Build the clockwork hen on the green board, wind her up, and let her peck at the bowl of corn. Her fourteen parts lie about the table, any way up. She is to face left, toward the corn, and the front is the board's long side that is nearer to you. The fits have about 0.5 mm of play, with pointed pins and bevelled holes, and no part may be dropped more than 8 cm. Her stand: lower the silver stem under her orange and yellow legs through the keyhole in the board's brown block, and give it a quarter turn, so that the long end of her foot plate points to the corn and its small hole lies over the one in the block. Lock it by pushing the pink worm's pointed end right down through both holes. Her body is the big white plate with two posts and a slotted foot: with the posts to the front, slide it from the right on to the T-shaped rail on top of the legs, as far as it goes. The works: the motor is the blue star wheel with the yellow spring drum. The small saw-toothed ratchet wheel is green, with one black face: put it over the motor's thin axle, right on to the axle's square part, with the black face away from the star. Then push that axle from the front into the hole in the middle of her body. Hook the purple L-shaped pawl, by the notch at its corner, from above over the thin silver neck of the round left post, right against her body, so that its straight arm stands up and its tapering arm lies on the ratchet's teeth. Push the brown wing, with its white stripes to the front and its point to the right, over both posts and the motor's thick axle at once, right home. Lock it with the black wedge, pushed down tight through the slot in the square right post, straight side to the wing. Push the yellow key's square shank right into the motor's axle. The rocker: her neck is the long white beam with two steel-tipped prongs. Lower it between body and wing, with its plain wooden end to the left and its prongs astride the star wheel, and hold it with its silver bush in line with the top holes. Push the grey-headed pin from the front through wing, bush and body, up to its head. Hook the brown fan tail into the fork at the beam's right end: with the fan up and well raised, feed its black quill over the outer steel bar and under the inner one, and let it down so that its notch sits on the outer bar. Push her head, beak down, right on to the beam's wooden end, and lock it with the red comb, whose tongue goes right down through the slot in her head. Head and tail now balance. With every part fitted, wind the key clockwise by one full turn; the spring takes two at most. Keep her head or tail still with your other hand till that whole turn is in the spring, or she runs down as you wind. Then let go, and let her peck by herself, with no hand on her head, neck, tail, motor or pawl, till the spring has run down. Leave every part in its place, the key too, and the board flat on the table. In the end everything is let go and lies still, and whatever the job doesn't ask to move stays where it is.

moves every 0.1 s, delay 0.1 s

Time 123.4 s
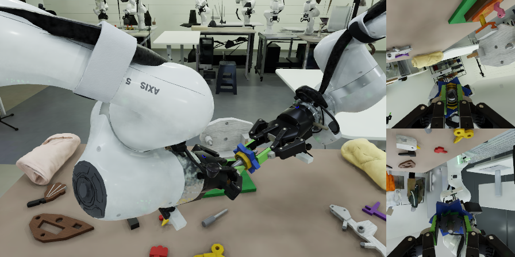C527 R531583376421535450554500416041e604509305 L524586372561541568440468573016e407502282

hold
hold
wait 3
R500500500500500500514
R500500500500500500507
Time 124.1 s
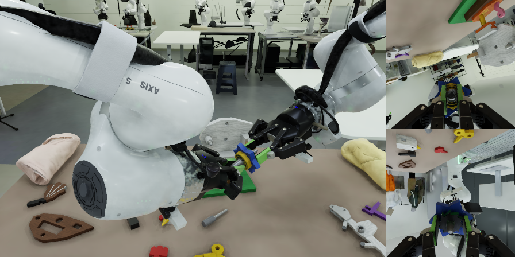C527 R531583376421535450554500416041e604509305 L524586372561540568440468573016e407502282

R500500500500500500507
hold
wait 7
R508496505
R515493510
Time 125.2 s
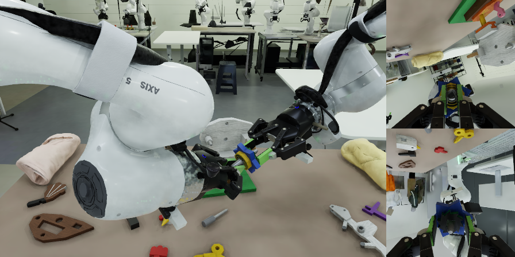C527 R532583376421535450553500415048e604509305 L524586372561540568440468573016e407502282

R524482522504500498523
R526475530509501496523
R524465541517502492520 L501501505496495499490
R522462546522503490511 L502502510493491499490
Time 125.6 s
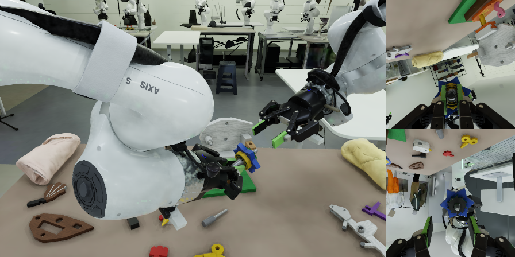C527 R541574387421543456552507415064e606509306 L524586372560541569438469572016e407502282

R521464552525503488500 L504503514491488500490
R522468553525502487500 L504503515490487500490
R523477554524501486500 L503504515490486499490
R522480554523500485500 L503504516491485499490
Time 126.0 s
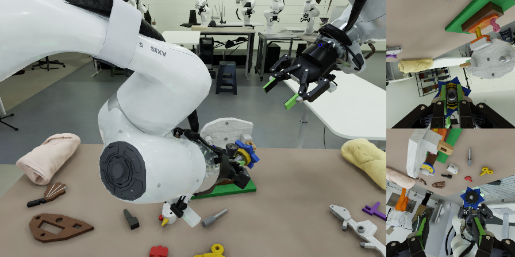C527 R551559409430569481552529420071e606509305 L525587378549549572426480564016e410503286

R517489541517500488500 L504507519490482499490
R512494529511500491500 L505508521488479499490
R506500512505500496500 L507512525488474498490
R501500504 L507514528488470497490
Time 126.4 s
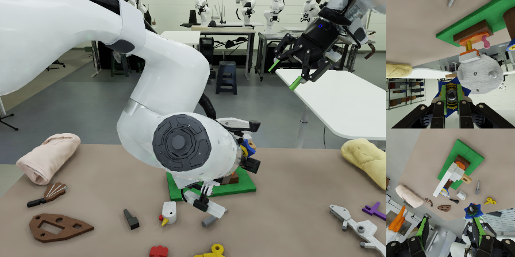C527 R557554425442581498557539427071e606510308 L526590387529560575409491541016e415504292

L509518529490468498490
L509518530491468498490
L507517529494472498490
L506516526495477498490
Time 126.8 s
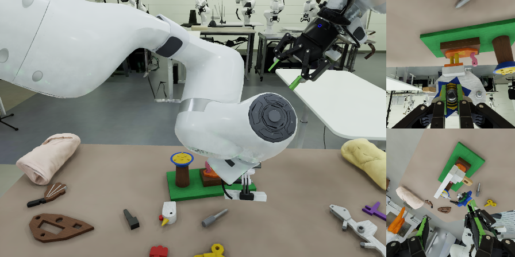C527 R557555425442582498557539427071e605510308 L528598399497569572400499497016e427511306

L501508524498488499490
L499502521499496501490
L498498510
L499499502
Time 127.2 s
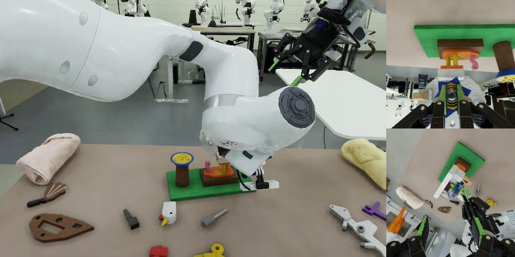C527 R557555425442582498557539427071e605510308 L529601409486571569402500481016e435517314

L501502498
L500502499
hold
hold
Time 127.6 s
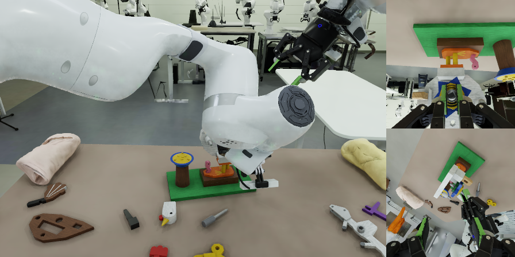C527 R557555425442582498557539427071e605510308 L529601409486571569402500481016e435517314

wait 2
L499500504
L497500508
L497500509
L499501508
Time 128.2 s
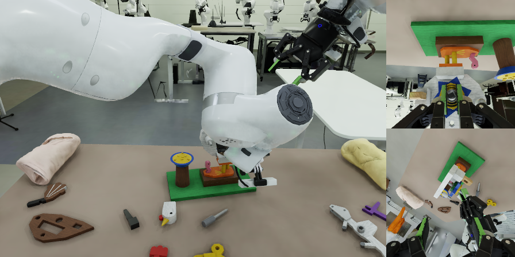C527 R557555425442582498557539427071e605510308 L528601411486571569402499480016e435518315

L500501507
L499500507
L499500505
L499501502
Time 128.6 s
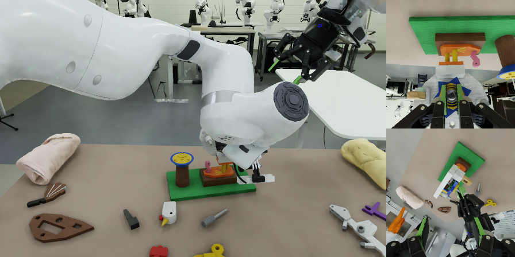C527 R557555425442582498557539427071e605510308 L528601413486571569402499480016e435518316

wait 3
L499501503
L498501506
L498501509
L498501509
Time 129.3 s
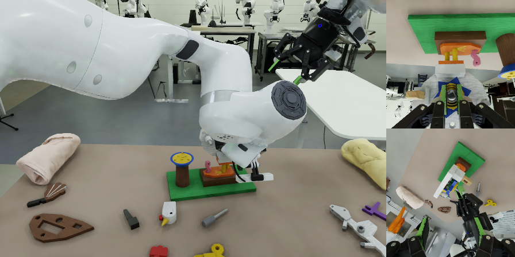C527 R557555425442582498557539427071e605510308 L527601415486572568402500481016e435519316

L499500505
hold
hold
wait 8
R509504495503495498460 L500500501
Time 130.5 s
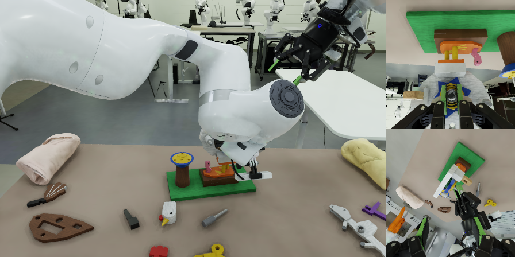C527 R557555425442582498557539427071e605510308 L527601416486572568402499481016e435519317

R518509490506491496460 L499500500
R534518481509485492460 L499500500500500500514
R542523476512480490470 L499500500500500500508
R546530474513477489480 L501494494500500500508
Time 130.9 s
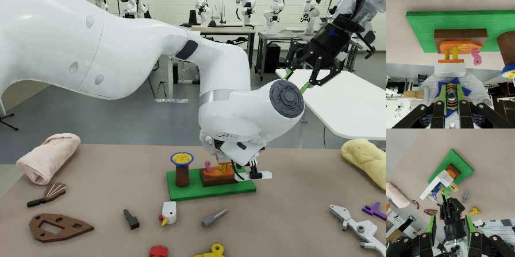C527 R567559420449586498572541444044e606508303 L527601416486572568402499480020e435519317

R546533474513476489489 L504488486
R546537474511476488500 L504478473500502501526
R545537475510476489500 L501472466500504503526
R543538476509476489500 L499467457501510506523
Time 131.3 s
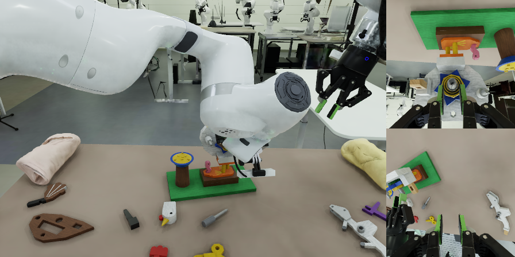C527 R586573409465594498592534481028e606505292 L528594411487571569401498483031e433516313

R543540476508477489500 L497464451502515509515
R542541476507477490500 L494465446503517510506
R541542477506477490500 L494467446504517510500
R541543478505478490500 L495471445504517511500
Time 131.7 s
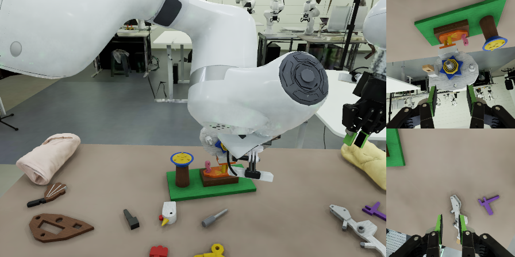C527 R604590399479598499596520518028e605503283 L528579392494566575401485505050e424508298

R539544479504478490500 L495473444505518512500
R538545479503479490500 L494475443505518513500
R538545480502479490500 L494478442506518513500
R528546485501484493500 L494484444506516513500
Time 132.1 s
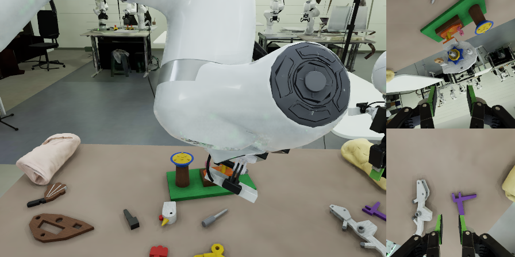C527 R620609389494600499587506550028e606503280 L526566369503559581411466529050e412503282

R519546491501490496500 L494488447506515512500
R508537499501495498500 L495494461505511509500
R503527502 L496496473503507506500
R501509502 L498501489501503503500
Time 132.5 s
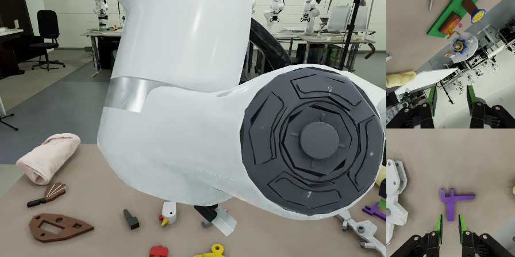C527 R626626385499600500580501561028e607503283 L525561351511553584424449542050e403503271

R501502501 L499501495
L498501498
L498501497
L498501497
L498501497
L499501498
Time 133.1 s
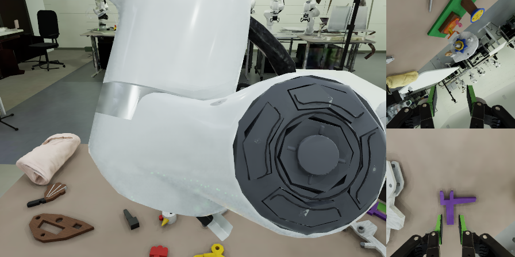C527 R626628385499600500579501561028e607503284 L525561349512553584426448543050e402503270

hold
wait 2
R499507500
R499514500
R499518500
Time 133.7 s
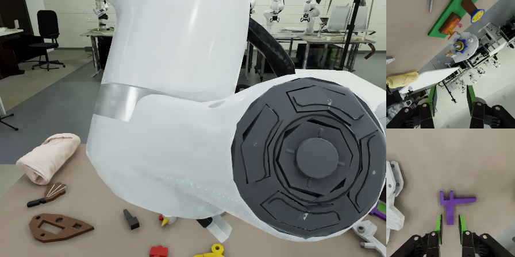C527 R626629385499600500580501561028e607504285 L525561349511553584426448543050e402503269

R500516500
R500510500
R500508501
R500504501
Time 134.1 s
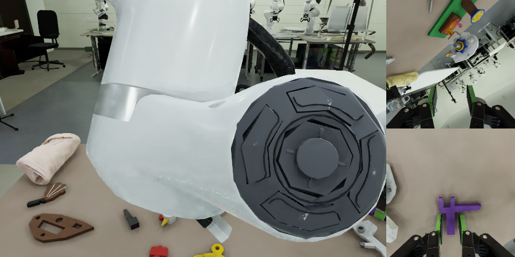C527 R626635385499600500579501561028e608504289 L525561349511553584426448543050e402503269

R500502500
R500500500500500500472
R500500500500500500472
R500500500500500500475
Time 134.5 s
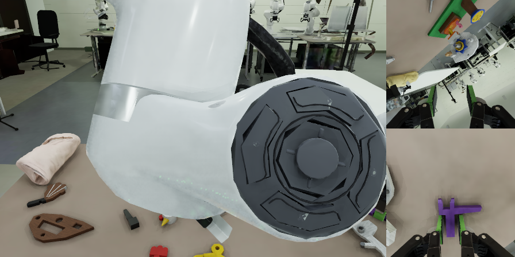C527 R626635386499600500579501561020e608504289 L525561349511553584426448543050e402503269

R500500500500500500485
R500500500500500500487
R500500500500500500487
R500500500500500500487
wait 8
R500487500
R500474500
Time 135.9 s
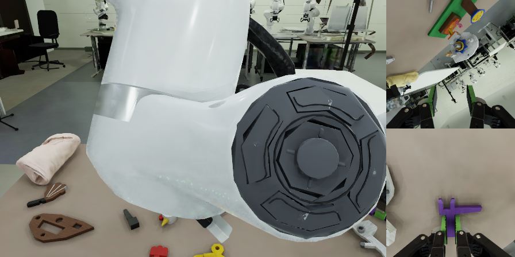C527 R626635386499600500579501561014e608504288 L525561349511553584426448543050e402503269

R500467499
R500471498
R500487499
R499496500
